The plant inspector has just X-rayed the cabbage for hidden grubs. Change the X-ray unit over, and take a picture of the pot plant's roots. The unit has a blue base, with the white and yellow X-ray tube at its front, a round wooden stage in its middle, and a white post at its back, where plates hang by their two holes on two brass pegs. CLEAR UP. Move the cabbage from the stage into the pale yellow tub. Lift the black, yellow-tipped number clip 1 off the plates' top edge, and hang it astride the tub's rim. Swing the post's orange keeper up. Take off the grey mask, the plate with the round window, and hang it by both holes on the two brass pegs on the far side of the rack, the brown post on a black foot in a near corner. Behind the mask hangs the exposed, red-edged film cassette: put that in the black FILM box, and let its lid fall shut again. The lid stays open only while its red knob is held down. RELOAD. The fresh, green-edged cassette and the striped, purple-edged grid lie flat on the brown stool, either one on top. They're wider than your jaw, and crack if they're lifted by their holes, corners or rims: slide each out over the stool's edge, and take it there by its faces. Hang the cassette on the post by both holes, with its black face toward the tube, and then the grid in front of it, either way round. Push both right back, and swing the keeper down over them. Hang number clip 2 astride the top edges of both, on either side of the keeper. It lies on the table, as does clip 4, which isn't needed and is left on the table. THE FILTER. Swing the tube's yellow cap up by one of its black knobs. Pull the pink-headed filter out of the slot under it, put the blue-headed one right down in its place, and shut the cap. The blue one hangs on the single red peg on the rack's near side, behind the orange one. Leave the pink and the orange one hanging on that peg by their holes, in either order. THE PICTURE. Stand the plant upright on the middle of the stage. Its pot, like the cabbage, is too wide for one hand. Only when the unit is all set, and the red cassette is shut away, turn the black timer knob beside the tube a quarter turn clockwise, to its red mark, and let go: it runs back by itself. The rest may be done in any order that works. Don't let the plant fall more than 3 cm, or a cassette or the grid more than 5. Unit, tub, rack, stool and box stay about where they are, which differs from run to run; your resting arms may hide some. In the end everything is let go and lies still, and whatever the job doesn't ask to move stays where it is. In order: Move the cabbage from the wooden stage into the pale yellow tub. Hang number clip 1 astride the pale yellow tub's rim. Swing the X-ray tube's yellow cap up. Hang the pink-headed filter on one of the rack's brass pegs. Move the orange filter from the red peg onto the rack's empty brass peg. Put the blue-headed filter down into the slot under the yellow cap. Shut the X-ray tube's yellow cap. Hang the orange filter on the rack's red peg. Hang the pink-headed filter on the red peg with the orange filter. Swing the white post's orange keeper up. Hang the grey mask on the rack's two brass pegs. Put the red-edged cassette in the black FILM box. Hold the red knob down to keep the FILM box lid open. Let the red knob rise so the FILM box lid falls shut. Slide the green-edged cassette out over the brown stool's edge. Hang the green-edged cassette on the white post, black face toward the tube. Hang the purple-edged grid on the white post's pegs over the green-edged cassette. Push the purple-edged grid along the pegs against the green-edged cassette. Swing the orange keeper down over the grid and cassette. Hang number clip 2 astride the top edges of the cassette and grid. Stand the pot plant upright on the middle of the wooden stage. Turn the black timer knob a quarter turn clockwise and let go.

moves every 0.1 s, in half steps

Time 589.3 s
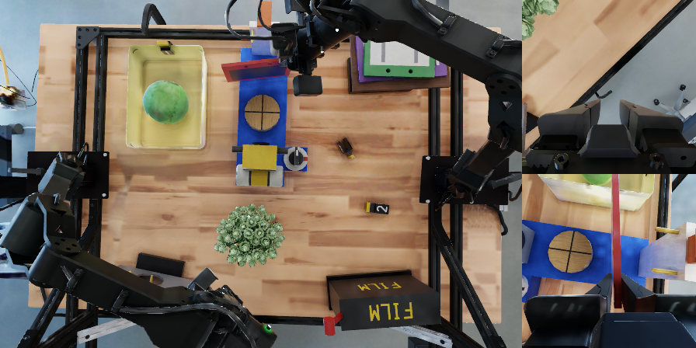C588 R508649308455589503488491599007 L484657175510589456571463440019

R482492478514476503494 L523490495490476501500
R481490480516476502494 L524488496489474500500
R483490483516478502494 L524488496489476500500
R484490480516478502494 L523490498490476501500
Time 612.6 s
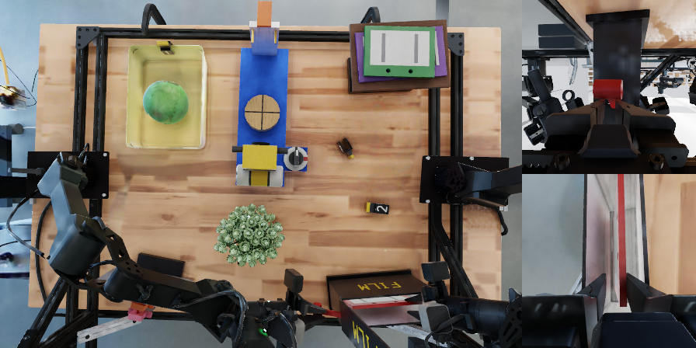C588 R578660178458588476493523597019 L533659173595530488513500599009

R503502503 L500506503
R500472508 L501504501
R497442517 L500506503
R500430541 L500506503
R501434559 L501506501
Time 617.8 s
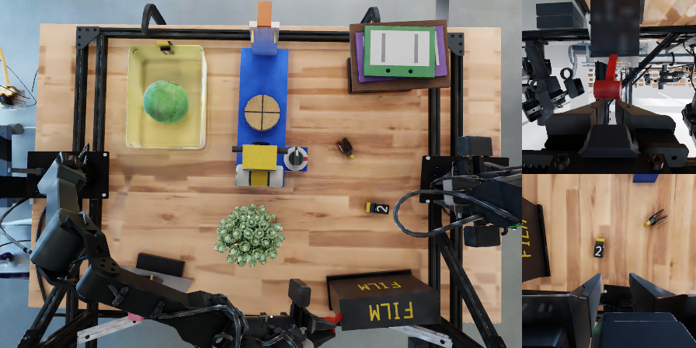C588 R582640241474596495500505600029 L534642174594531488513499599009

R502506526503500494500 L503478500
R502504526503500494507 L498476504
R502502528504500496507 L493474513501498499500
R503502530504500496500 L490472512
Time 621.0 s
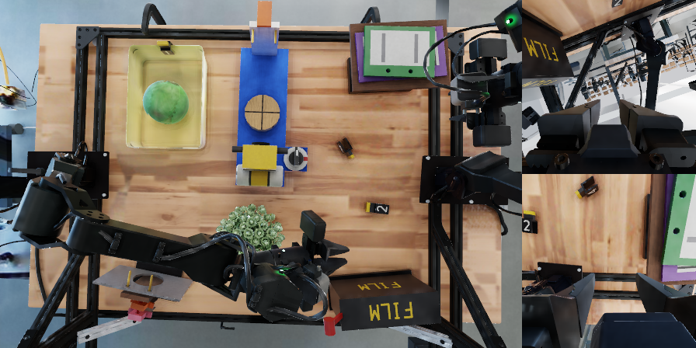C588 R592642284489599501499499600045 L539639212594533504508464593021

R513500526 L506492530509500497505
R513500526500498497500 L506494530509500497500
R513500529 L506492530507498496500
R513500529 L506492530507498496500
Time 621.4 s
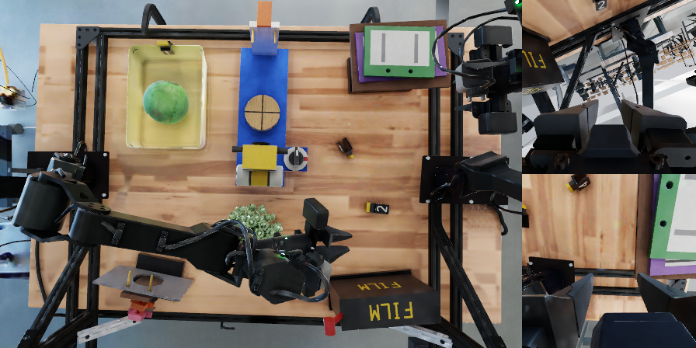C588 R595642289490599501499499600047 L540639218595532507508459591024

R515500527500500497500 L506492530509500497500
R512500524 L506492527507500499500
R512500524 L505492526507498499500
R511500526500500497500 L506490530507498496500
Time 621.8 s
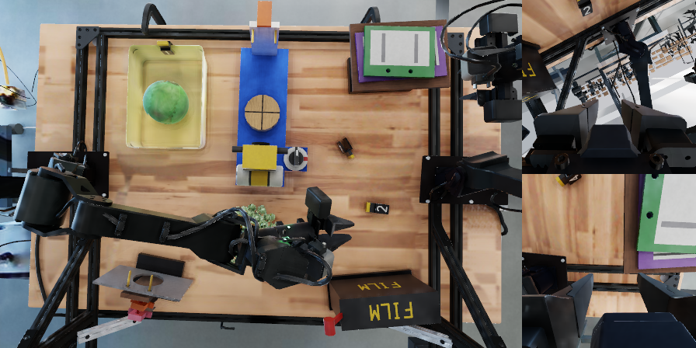C588 R597642294491600501498499600047 L541639224595532508507454589024

R512500527 L503490530510500496500
R512502527 L505492531510500496500
R512502527500500497500 L505492531509498497500
R512502527 L505490528507498496500
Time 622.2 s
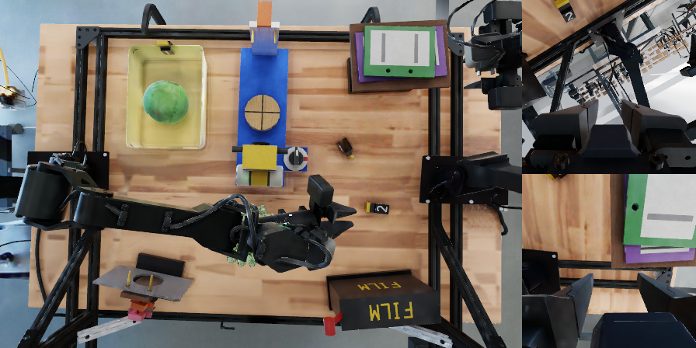C588 R600642299493600501498499600047 L542638230595530511506449586024

R512502527 L505492531507498496500
R511500526500500497500 L504492527507500496500
R508500523 L504490527509500497508
R505502520500500497500 L505490528509498497508
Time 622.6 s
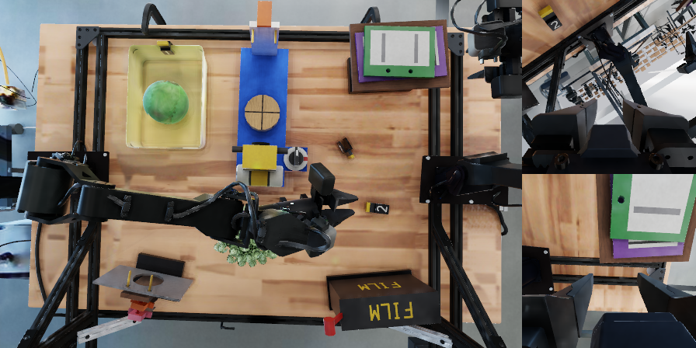C588 R601642304494600501498499600047 L543638236595528513506444583028

R505504517 L505490531510498496505
R507502519499500496500 L503490533510498496500
R505502520 L502494528509498497500
R505502520 L503492530509498497500
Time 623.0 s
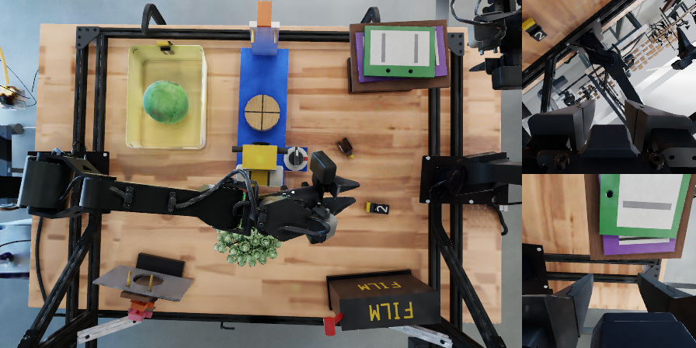C588 R602642308496600501498499600047 L544638242595526516504439579031

R505502520 L503492530510498496500
R504502518500500497500 L503490530507498496500
R501502513 L502492528509498497500
R501502510 L502494528509498497500
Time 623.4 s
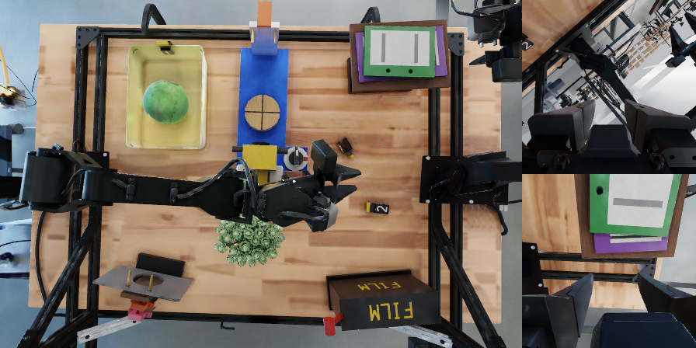C588 R603642311497600501498499600047 L544638248595524518503434575031

R501502507 L502494531510498496500
R501502507 L502494531511498497500
R500502506 L502494531511498497500
R500502508 L502492528510498496500
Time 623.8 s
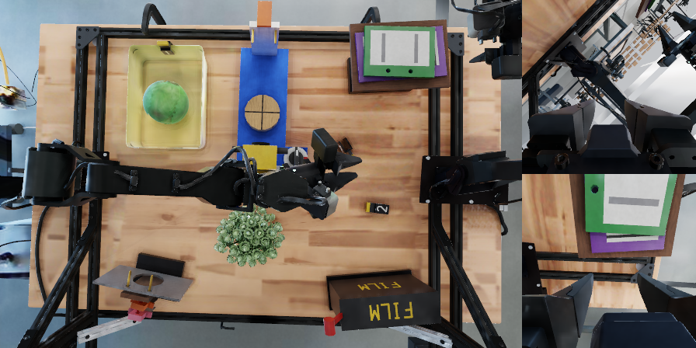C588 R603643312497600501498499600047 L545637254595522521501429570031

R500502508 L501492530510498496500
R501500507 L501490527509498497500
R501500507500500497500 L501492530509498497508
R500502508 L499494531510498499508
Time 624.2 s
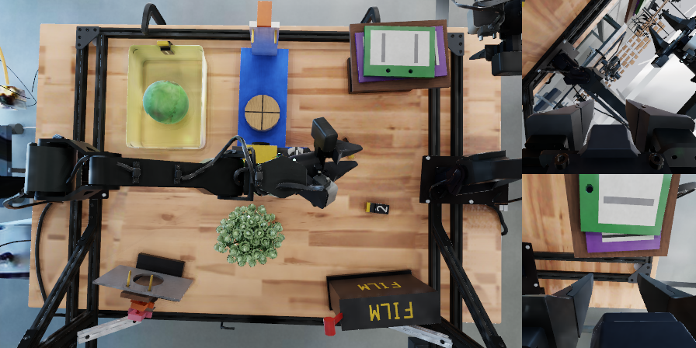C588 R603643314498600501498499600047 L545637260595520523500424566036

R500502508 L499494531511498497505
R500502506 L499494531511498497500
R501502507 L499494531511498497500
R501502507 L499494531511498497500
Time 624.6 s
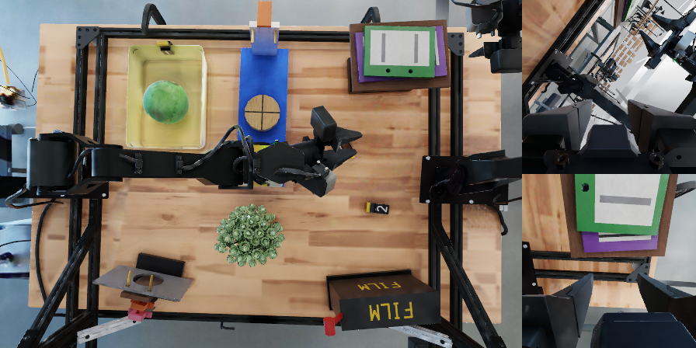C588 R603643315498600501497499600047 L545637266595517525499420560038

R500502508 L501494533511496497500
R501502507 L501492524509498497500
R501502504 L499494525509498497505
L499494528509498497505
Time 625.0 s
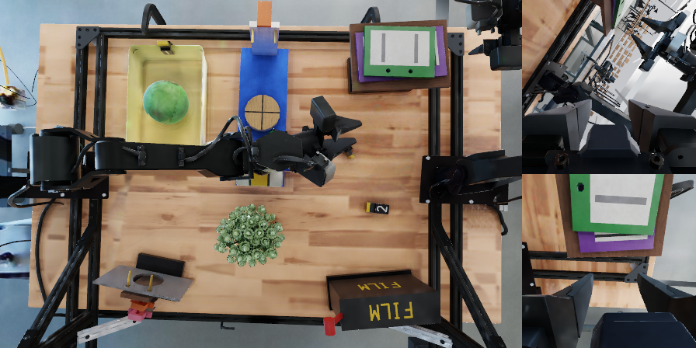C588 R603643316498600501498499600047 L545637271595515527498416554041

L498498530510496499500
L496496531513496499500
L496494531511496497500
L498496532511496497500
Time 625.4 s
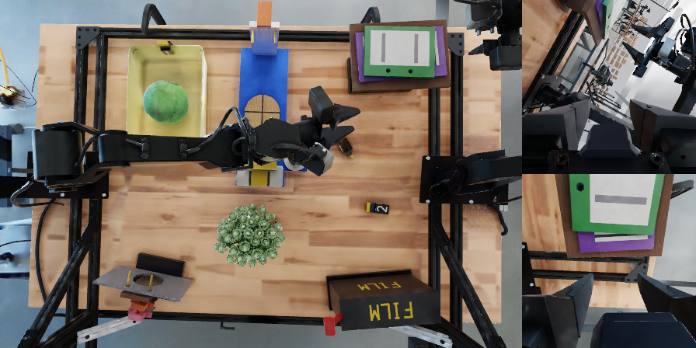C588 R603643316498600501498499600047 L544638277594513530497412548042

L499496531511498497500
L498494518509498497500
L497496520507498499500
L497496523510498499500
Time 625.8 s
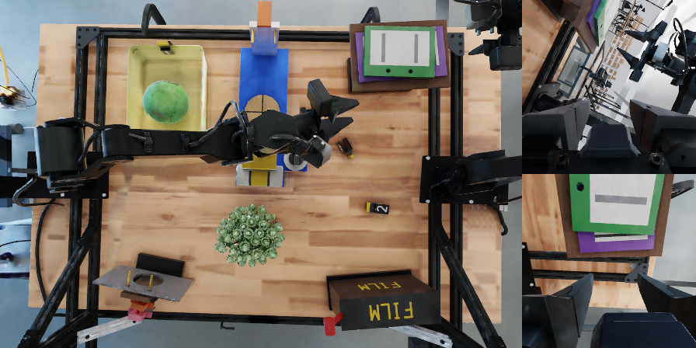C588 R603643316498600501498499600047 L543638282594511532496410543042

L496498531513496499500
L496496531513496499500
L495500527511496500500
L495498530513496499500
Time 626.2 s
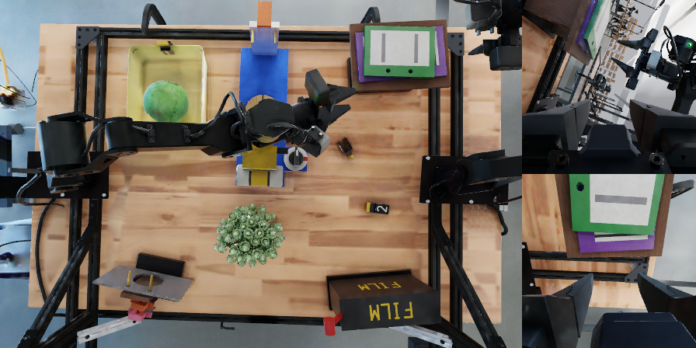C588 R603643316498600501498499600047 L542639288593509535496406535042

L496498528511496497500
L495500527510496499508
L494502528511496500508
L492502530511496500505
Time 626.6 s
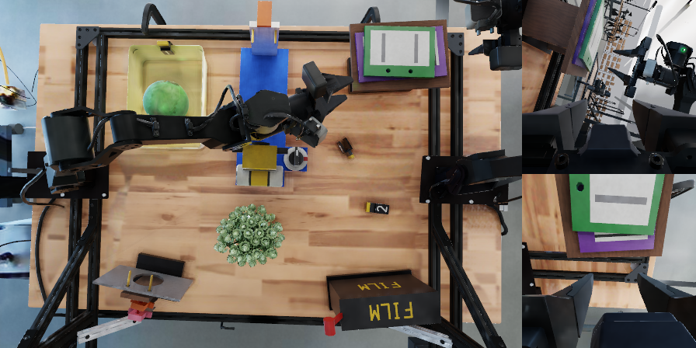C588 R603643316498600501498499600047 L541640294592507538496404528049

L494504528511496500500
L495502527511496500500
L495504530513496499500
L495502524511496500500
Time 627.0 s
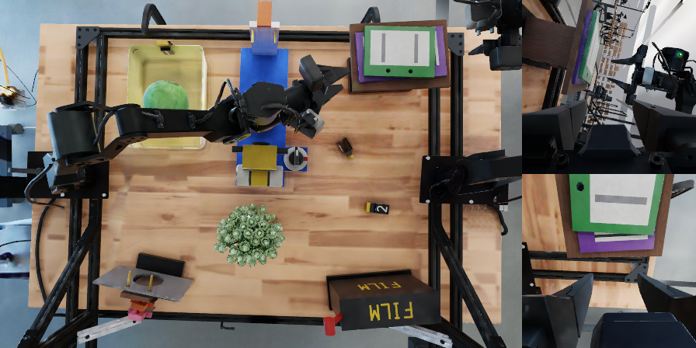C588 R603643316498600501498499600047 L540642299591505540496402520050

L492504524510496502500
L492506524510496502500
L494508522511496500500
L494506522510496499500
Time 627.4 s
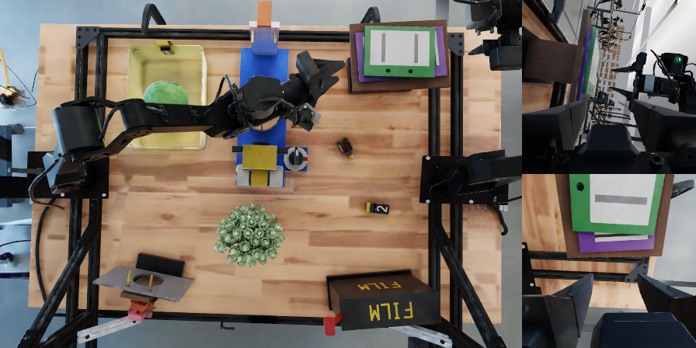C588 R603643316498600501498499600047 L539645304590503543497401513050

L494506520508496500500
L497504517507498502500
L495504515507498502500
L497500514506498500500
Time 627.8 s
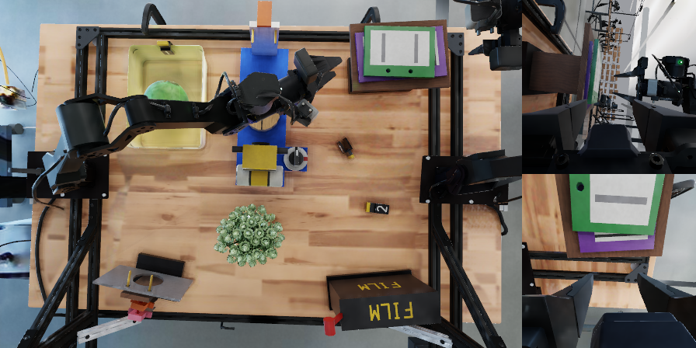C588 R603643316498600501498499600047 L538647307590503544499400509050

L497500511506498500500
L497498511504498499500
L497500508504498499500
L497500508504498499500
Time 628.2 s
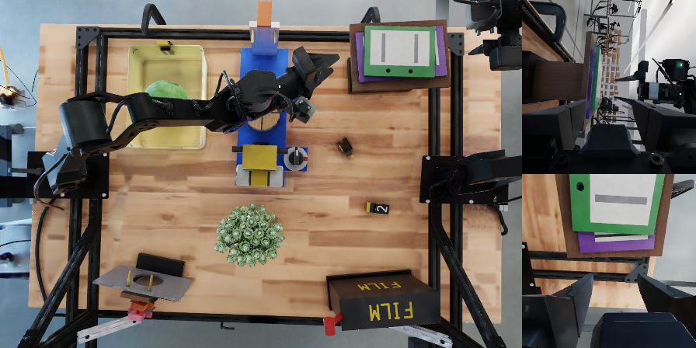C588 R603643316498600501498499600047 L537648309589502545499400506050

L498502507506498500500
L497500508
L497498508
L498498507503498500500
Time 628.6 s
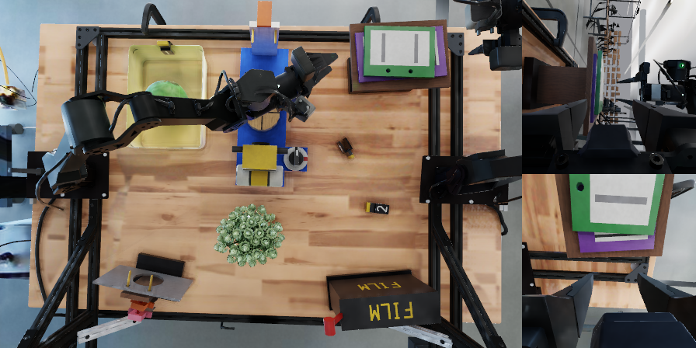C588 R603643316498600501498499600047 L536649310589502546500400504050

L498496504
L498498504
L498498504
L498500504503498500500
